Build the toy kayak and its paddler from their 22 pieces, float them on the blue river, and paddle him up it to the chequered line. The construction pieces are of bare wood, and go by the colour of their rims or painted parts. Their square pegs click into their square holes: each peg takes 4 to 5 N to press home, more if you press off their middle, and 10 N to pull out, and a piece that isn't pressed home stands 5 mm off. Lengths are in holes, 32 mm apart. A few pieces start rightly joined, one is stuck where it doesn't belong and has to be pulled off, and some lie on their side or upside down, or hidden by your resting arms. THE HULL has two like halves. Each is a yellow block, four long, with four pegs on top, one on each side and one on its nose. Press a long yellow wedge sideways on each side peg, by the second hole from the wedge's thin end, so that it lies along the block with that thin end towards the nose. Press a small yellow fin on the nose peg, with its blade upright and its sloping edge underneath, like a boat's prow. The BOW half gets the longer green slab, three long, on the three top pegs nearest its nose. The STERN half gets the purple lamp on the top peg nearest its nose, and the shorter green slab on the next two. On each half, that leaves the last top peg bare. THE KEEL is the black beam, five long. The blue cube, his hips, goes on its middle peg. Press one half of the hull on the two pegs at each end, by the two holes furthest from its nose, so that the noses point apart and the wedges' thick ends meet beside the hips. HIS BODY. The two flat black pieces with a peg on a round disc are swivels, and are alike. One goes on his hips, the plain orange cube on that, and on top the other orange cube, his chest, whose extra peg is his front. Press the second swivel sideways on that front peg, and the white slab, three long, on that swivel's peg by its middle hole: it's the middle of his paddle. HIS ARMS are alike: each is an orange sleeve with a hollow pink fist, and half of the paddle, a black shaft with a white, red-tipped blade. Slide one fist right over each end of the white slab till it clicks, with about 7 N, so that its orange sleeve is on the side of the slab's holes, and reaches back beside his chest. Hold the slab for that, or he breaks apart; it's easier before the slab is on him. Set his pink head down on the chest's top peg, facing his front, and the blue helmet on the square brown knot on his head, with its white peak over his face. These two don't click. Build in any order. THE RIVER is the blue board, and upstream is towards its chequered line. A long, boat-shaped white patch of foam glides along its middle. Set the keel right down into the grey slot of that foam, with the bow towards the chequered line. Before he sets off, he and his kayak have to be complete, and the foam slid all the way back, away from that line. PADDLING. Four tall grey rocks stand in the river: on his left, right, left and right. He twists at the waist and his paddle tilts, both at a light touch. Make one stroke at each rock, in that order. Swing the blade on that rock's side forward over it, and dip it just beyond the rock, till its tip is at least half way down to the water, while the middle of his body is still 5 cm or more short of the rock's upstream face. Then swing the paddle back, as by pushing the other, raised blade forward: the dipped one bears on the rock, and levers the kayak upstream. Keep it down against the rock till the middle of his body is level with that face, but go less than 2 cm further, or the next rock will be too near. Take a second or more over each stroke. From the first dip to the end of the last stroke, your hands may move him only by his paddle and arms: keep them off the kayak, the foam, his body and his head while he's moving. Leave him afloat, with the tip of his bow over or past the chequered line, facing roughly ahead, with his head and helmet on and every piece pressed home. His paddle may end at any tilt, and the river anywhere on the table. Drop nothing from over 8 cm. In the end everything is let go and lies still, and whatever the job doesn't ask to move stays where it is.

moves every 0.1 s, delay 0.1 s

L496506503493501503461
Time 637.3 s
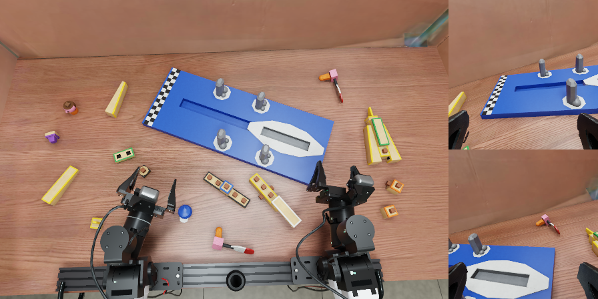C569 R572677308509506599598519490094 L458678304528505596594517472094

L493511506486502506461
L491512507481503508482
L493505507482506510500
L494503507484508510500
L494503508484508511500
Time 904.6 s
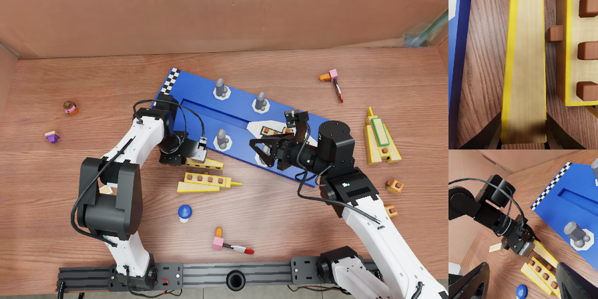C569 R521662319420536549558568545057 L471716326525597494482499402032

L500502499
hold
hold
hold
hold
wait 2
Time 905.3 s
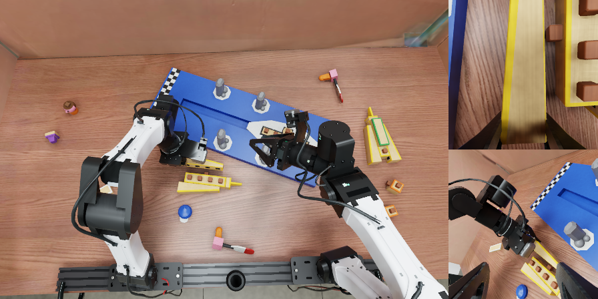C569 R521662319420536549558568545057 L471716326525597494481498402032

hold
L499505498501499500490
L498510497
L497511494500499499490
L494507497500497499490
L492503500500496499490
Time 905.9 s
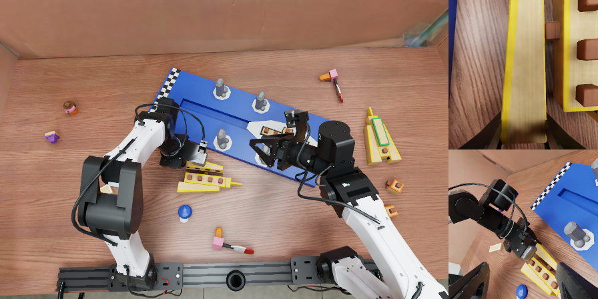C569 R521661319420536549558568545057 L470719325524597494481498402032

L493501500500497499490
L495503499
L498505498500498499490
L500506497500499499490
L501506496
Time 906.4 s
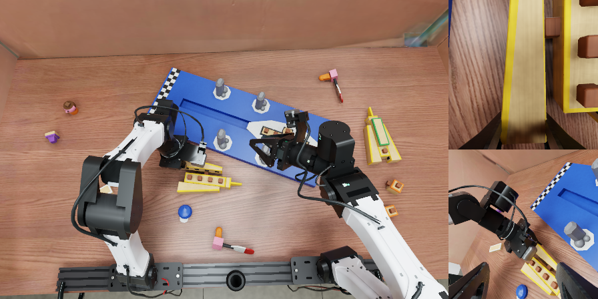C569 R521661319420536549558568545057 L470720325525597494482499402032

L501505496
L500504497
L500502499
L500502499
L500502499
L500502499
L500502499
L500502499
L500502499
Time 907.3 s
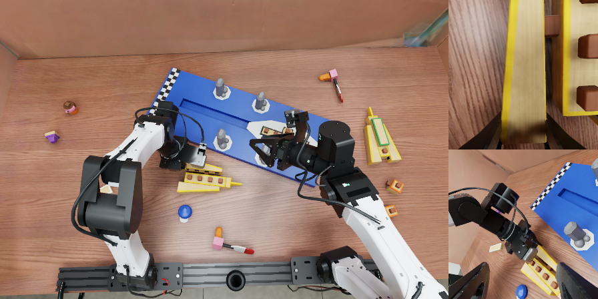C569 R521661319420536549558568545057 L470721324525597494482499402032

L500501498
hold
hold
hold
hold
L500500500500499499514
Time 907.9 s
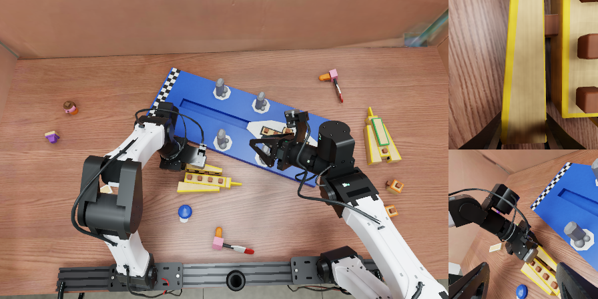C569 R521661319420536549558568545057 L470721324525597494482498402033

L501499500500500499508
hold
hold
hold
hold
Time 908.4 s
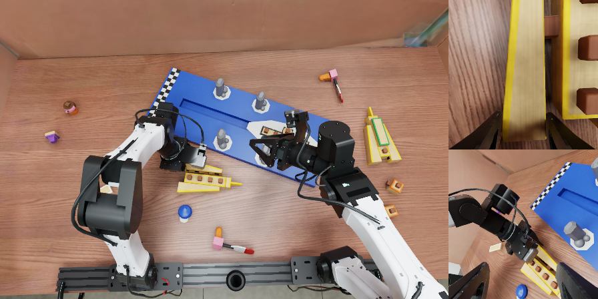C569 R521662319420536549558568545057 L470721324525597494482498402039

hold
L501482505503500499500
L501464510506500499500
L502448512507500499500
L503435514509500499500
L514445504509499504540
L523459494508498508540
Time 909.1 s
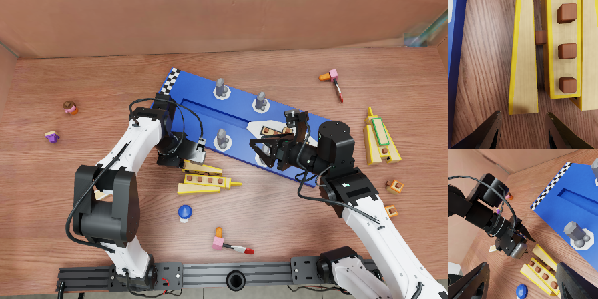C569 R521662319420536549558568545057 L473706323524597495482500402069

L528470486505496512533
L526485485505494515515
L522496488506492515507
L517503489506491514500
L511505489505491513500
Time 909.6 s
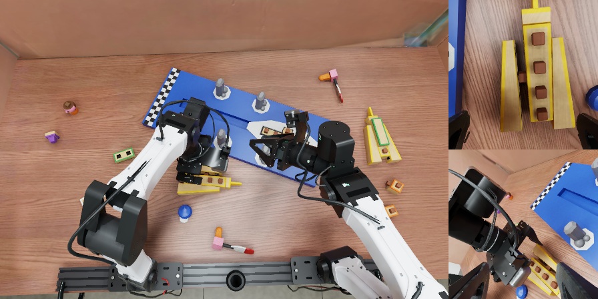C569 R521662319420536549558568545057 L485704315511599496482498402093

L502501496505493509500
L497497502505495506500
L496502503505496505500
L497507502504497504500
L498510500503498504500
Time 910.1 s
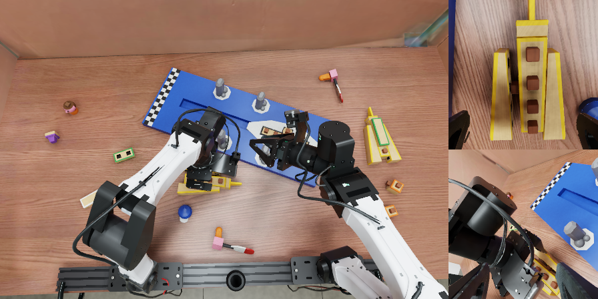C569 R521662319420536549558568545057 L487707313505600498488499401093

L498509500503499504500
L499509500503499505500
L498509500502499505500
L498510500502499505500
L497512500501499505500
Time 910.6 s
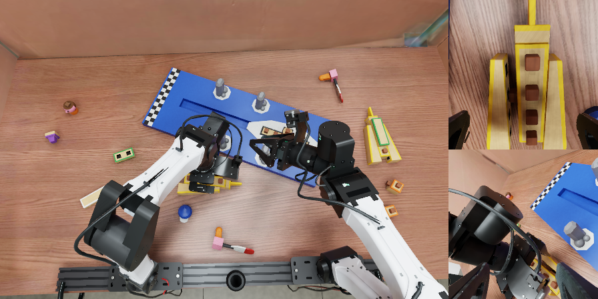C569 R521662319420536549558568545057 L488710312504600500488500401093

L497511500501499504500
L497508500501499504500
L496504501501499504500
L496503501502500504500
L496503502502500504500
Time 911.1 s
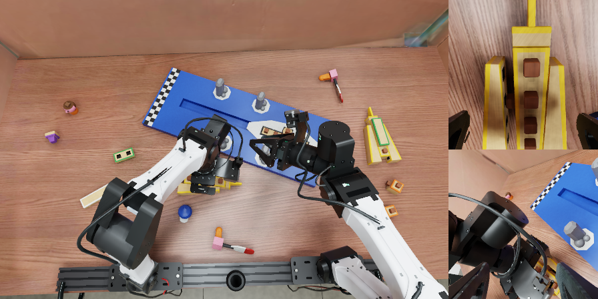C569 R521662319420536549558568545057 L488712312504600499489500401093

L496503501502500504500
L497502502502500503500
L497502502501500503500
L497502502501500503500
L496502502502500503500
L496501502502500504500
L496502502502500504500
L496501502502500503500
L496501502502500503500
L496501502502500503500
L496501502502500503500
L496501502502500503500
L496501503502500503500
L496501503502500503500
L496501503502500503500
L496501503502500503500
L496501503502500503500
L497501502502500503500
L498501501
hold
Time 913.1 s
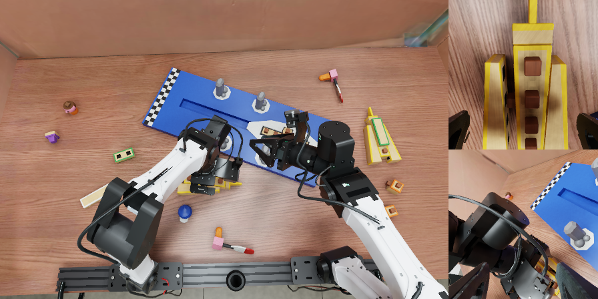C569 R521662319420536549558568545057 L488712312502600500489501401093

hold
hold
hold
hold
hold
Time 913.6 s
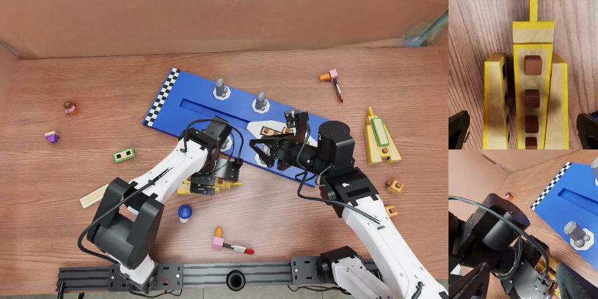C569 R521662319420536549558568545057 L488713312501600501489501401093

L500508500499499500500
L500515499499498500500
L499519498499497501500
L498514497498497501500
L499510498
L500509500
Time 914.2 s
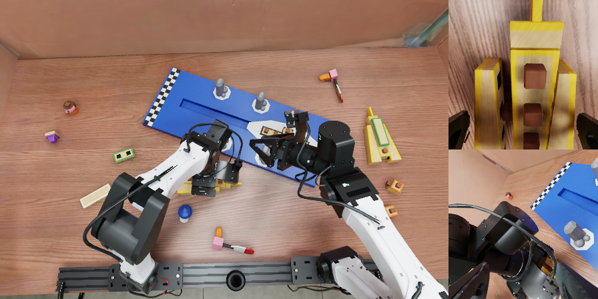C569 R521662319420536549558568545057 L488718312501600500492500400093

L500509500
L499510499
L499509499
L499509499
L500507499
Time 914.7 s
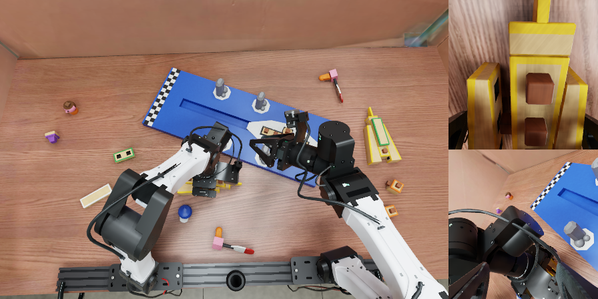C569 R521662319420536549558568545057 L488722312501600500492500400093

L499504499
hold
hold
hold
L500501500500500500469
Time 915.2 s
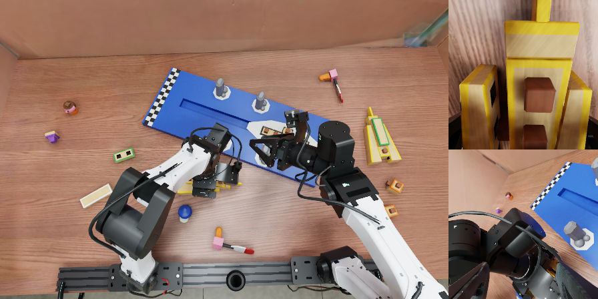C569 R521662319420536549558568545057 L487723312500600500492500400093

L500501500500500500469
L500501500500500500477
L500501500500500500477
L500501500500500500477
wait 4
L500501500500500500514
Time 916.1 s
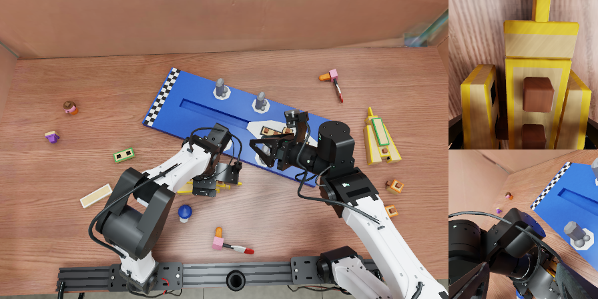C569 R521662319420536549558568545057 L487722312500600500492500400086

L500501500500500500509
L500501500500500500507
hold
hold
hold
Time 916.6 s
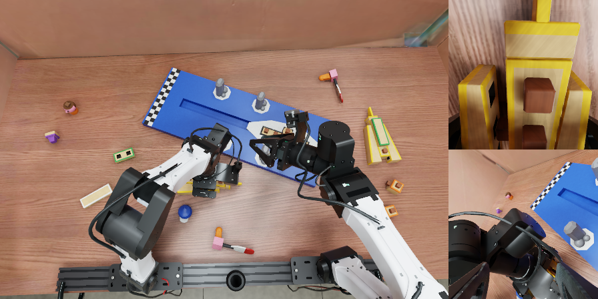C569 R521662319420536549558568545057 L487723312500600500492500400093

L508496499499501500500
L517491498
L526489499
L531486503501500498500
L529488503
L526491503501498498500
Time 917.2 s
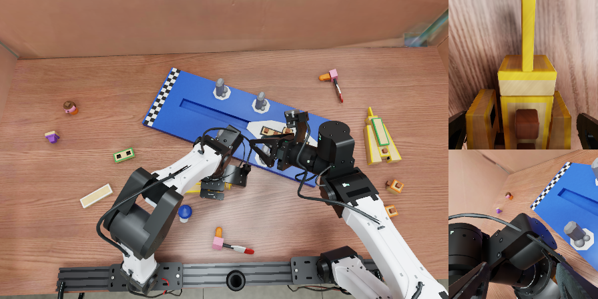C569 R521662319420536549558568545057 L496721310499600499490499401093

L523492502501498498500
L516493503
L510493504501498498460
L506493504500499498460
L506494504500499498476
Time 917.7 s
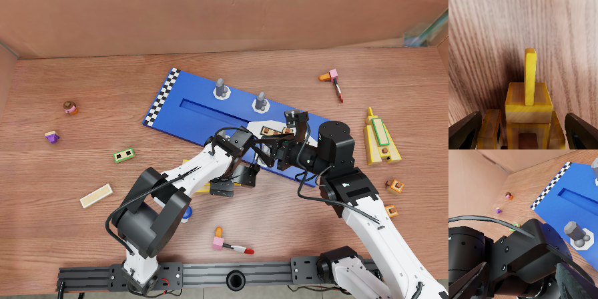C569 R521662319420536549558568545057 L500721310499600499491499400059

L506494504500500498490
L506494504501500498490
L506494504501500498490
L507497504499500498490
L508500504
L510503504498500498490
L506502503
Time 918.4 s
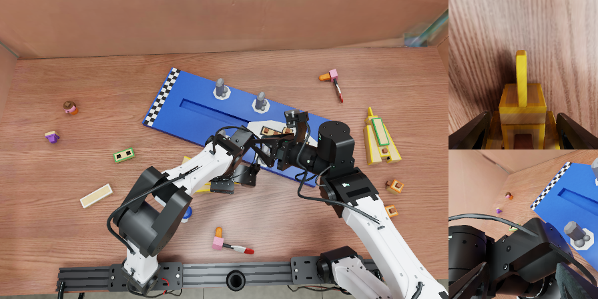C569 R521662319420536549558568545057 L500721310498600498491498400058

L503500503500500497490
L500499503
L499499502501500497490
hold
L501499502
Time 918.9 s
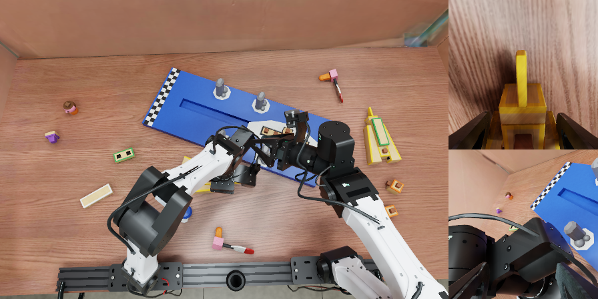C569 R521662319420536549558568545057 L500721310499600499491499400058

L501499502
L501499502
L501499502
L501499502
L501499502
L501499502
L501499502500501498536
L501499502500501498536
L500498501500501498520
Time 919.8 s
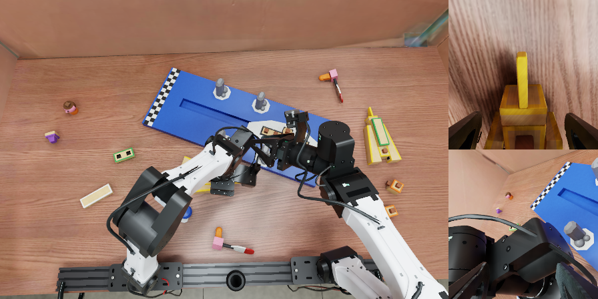C569 R521662319420536549558568545057 L500721310499600499491499400093

hold
hold
L500497501
L492498503500499498500
L485498504500498498500
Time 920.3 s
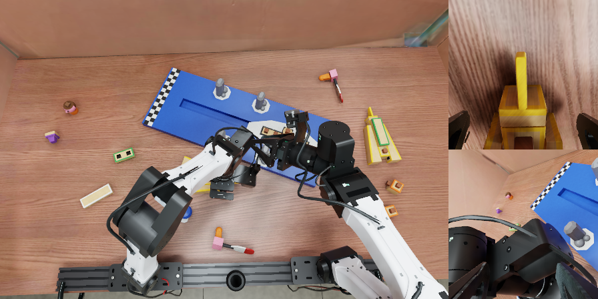C569 R521662319420536549558568545057 L499721310499600499491499400093

L480497505501497498500
L483494506502498497500
L489490506503499497500
L492489507503500497500
L493490507503501497500
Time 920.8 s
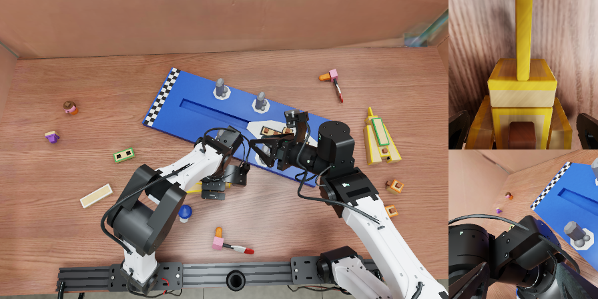C569 R521662319420536549558568545057 L492724310498600498496498400093

L492491506503501497500
L492491506503501497500
L492490506503501497500
L492490506503501497500
L494490505502501497500
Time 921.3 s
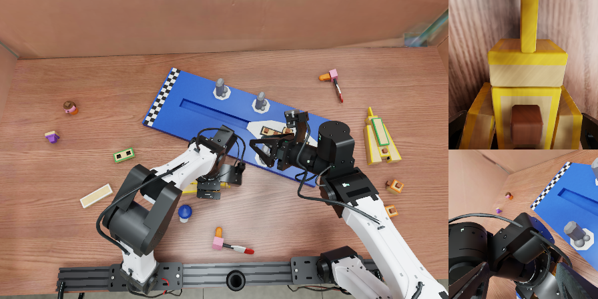C569 R521662319420536549558568545057 L489724311498600498496498400093

L497490505502501497500
L500490504502501497500
L501490504502501497500
L501490504502501497500
L501490504502501497500
L501490504502501497500
L501490504502501497500
L501490504502500497500
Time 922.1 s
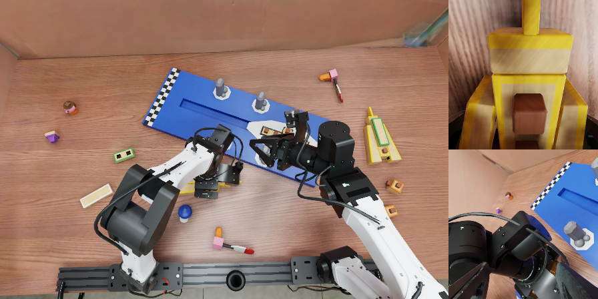C569 R521662319420536549558568545057 L488724311499600498495498400093

L501491503502500497500
L501492502
L501492502
L501493502
L501493502
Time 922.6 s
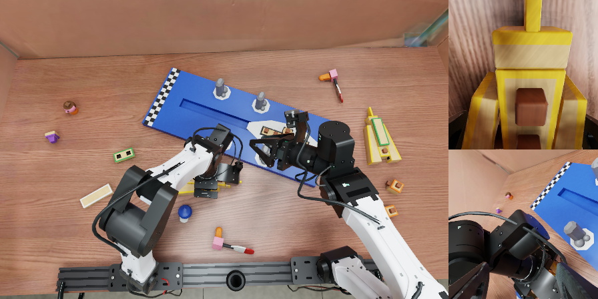C569 R521662319420536549558568545057 L488724311499600499495499400093

L501493502
L501493503
L501493503
L502493503
L502493502
L502493502
L502493502
L502493502
L502493502
L501494502
L501497501
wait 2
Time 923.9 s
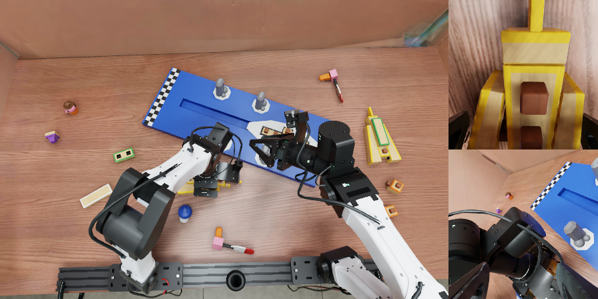C569 R521662319420536549558568545057 L488722312501600500495500400093

hold
L500500500500500500467
L500500500500500500467
L500500500500500501483
L500501500500500501483
L500500501500500500483
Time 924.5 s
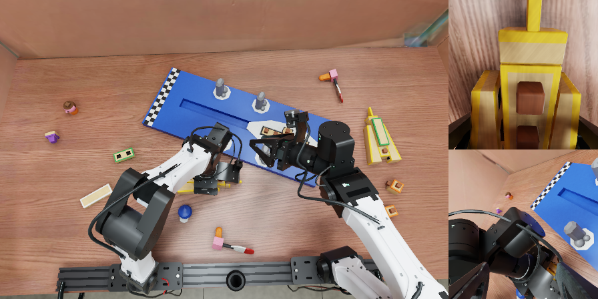C569 R521662319420536549558568545057 L488722312501600500495500400077

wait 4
L500500501500500501514
L500500501500500501511
L500500501500500501508
hold
hold
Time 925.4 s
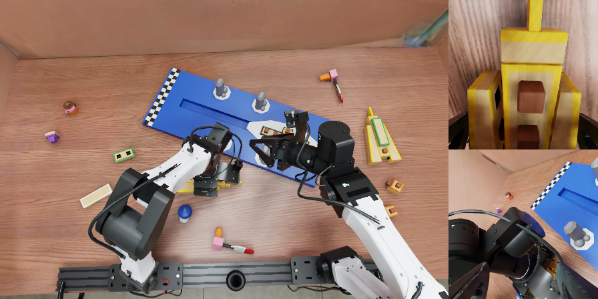C569 R521662319420536549558568545057 L488722312501600500495501400088

L501500502
L499503502501501504500
L497506501501501508500
L496508500501501511500
L496509499500501510500
L497508499500500507500
L498505500500499504500
L499505500500499503500
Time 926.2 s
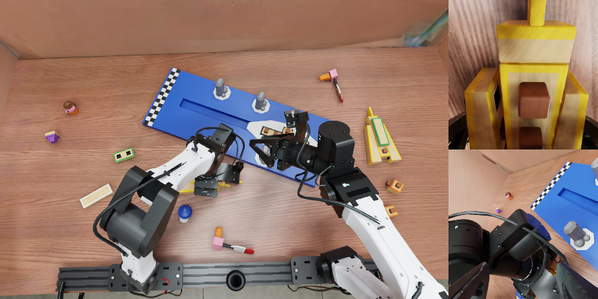C569 R521662319420536549558568545057 L487722312495600501493501400088

L500505500500499503500
L500505499500499503500
L500505499500499503500
L500505499
L501505499
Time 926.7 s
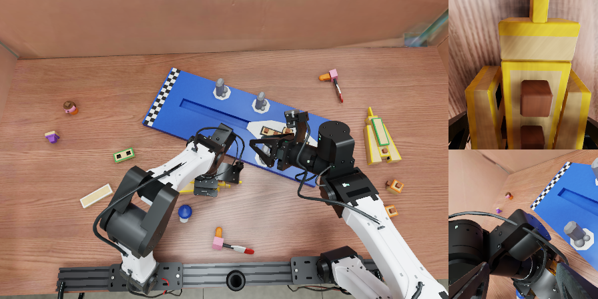C569 R521662319420536549558568545057 L487722313494600502493501400088

L501505499
L501505499
L501505499
L501505499
L500504498
L499502499
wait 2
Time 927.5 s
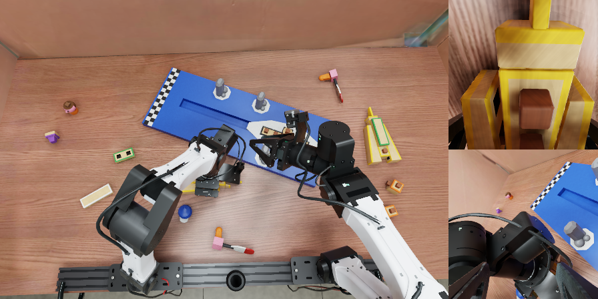C569 R521662319420536549558568545057 L487723312492600501494501400088

L500501499499500500472
L500501499499500500472
L500501500500500500484
L500501501500500500487
L500501500500500500487
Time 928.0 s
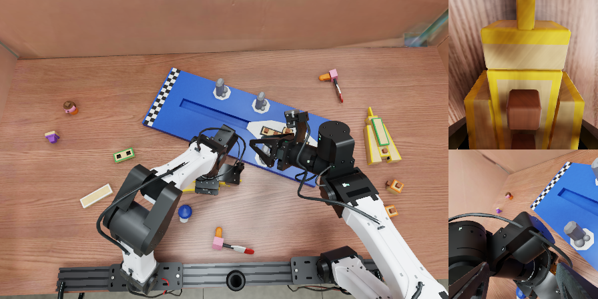C569 R521662319420536549558568545057 L487723312492600501494500400074

L500501500500500500487
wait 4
L500501500500500500520
L500501500500500500520
L500501499500500500514
hold
hold
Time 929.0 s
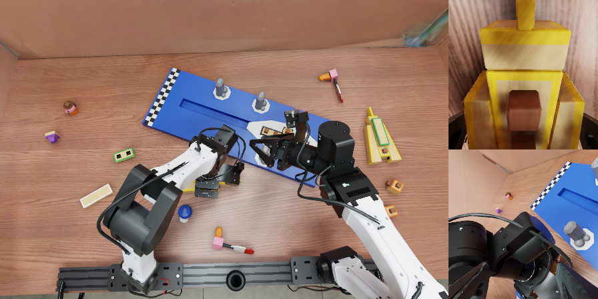C569 R521662319420536549558568545057 L487723312491600500494500400093

hold
L503483504502500499500
L505465508504500497500
L506449510505500497500
L506439509506500496500
L492446511509495493462
L478458512511490492462
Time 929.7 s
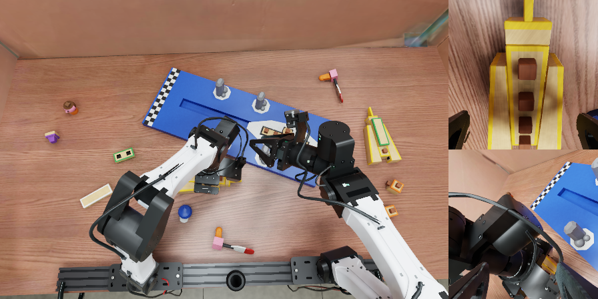C569 R521662319420536549558568545057 L487708314494600504496504400064

L476473508508490493482
L467484505507488494500
L463490504507486493500
L465491503506487493500
L465489504508487491500
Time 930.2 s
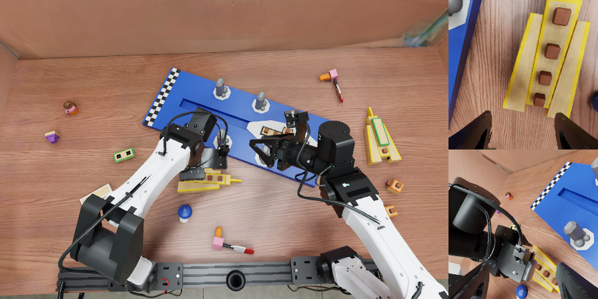C569 R521662319420536549558568545057 L475702318498599513512514402055

L465491504508486490500
L469493501506488491500
L469493502507488491500
L467494503508488490500
L470495501507489491500
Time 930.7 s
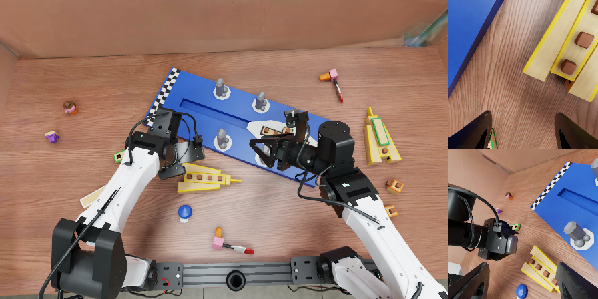C569 R521662319420536549558568545057 L459701321503597526535523409055

L469495502508489490500
L468495503509489489500
L471495501507491491500
L472495501508491491500
L470496504509490490500
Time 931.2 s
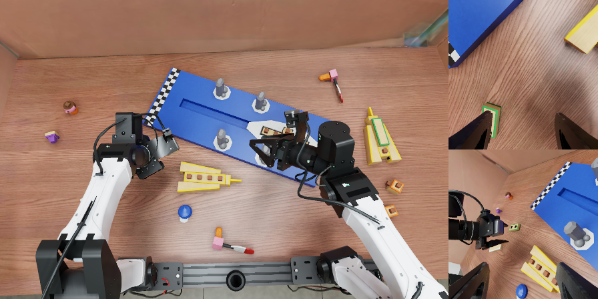C569 R521662319420536549558568545057 L446700324505593536552528419055

L473496502508491491500
L472496502508491490500
L470496503510490490500
L474496502509491491500
L474497501509490490500
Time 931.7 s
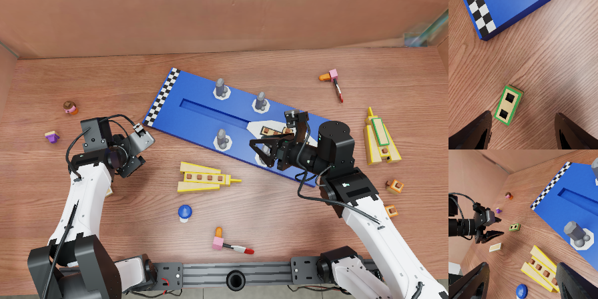C569 R521662319420536549558568545057 L430700327505588548569531435055

L471498504510489489500
L474499502508489490500
L474503502507489489500
L472505503507488488500
L475506501506489488500
